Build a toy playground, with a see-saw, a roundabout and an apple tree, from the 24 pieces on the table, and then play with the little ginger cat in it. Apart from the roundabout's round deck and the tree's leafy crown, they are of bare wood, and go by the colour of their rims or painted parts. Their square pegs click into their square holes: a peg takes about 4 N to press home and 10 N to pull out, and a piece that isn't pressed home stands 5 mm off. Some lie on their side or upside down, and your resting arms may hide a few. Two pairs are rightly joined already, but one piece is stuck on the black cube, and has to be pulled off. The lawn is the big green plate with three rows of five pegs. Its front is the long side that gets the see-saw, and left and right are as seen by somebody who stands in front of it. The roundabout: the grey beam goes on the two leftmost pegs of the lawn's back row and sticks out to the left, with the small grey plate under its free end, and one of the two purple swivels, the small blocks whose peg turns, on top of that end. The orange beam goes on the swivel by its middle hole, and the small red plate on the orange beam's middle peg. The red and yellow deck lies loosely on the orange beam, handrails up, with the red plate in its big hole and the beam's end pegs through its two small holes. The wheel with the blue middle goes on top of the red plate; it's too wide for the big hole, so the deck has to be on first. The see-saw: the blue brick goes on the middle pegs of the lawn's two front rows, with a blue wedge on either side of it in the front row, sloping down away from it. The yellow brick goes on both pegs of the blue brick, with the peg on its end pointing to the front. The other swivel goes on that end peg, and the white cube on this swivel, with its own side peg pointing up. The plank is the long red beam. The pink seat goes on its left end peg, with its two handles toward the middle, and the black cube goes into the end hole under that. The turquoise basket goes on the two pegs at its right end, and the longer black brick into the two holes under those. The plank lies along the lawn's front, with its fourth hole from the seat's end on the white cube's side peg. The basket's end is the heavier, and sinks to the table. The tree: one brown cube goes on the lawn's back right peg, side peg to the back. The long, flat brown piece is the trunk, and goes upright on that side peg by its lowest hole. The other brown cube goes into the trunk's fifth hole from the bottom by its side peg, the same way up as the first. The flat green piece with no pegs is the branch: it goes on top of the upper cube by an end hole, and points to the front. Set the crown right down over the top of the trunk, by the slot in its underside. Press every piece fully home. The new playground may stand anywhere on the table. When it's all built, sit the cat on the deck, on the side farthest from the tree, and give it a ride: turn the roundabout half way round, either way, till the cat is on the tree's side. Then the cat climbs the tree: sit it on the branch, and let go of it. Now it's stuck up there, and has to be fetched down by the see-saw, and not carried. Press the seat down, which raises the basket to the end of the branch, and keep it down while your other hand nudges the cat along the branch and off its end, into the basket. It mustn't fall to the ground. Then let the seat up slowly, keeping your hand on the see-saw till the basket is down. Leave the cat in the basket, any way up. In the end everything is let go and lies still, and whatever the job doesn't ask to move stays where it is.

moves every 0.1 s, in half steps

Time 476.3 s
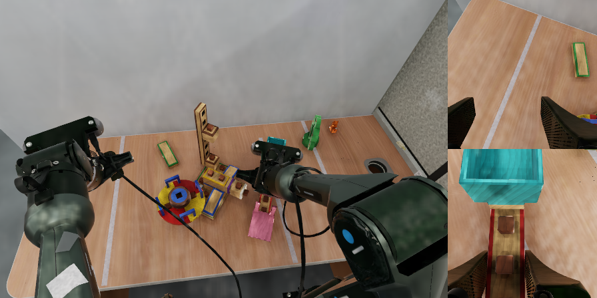C553 R530656339512587548597500475031 L433616319474585545587501549063

R497454492
R493432489
R478402498504510498490
R459384504504516498490
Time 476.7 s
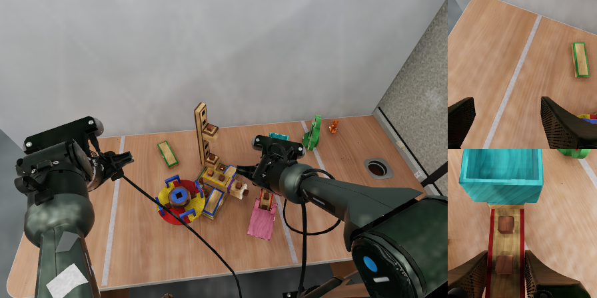C553 R529647337515587547596499472031 L433616319474585545587501549063

R439398503506526501490
R430420498506532501490
R435460491506530501490
R443492488506526499490
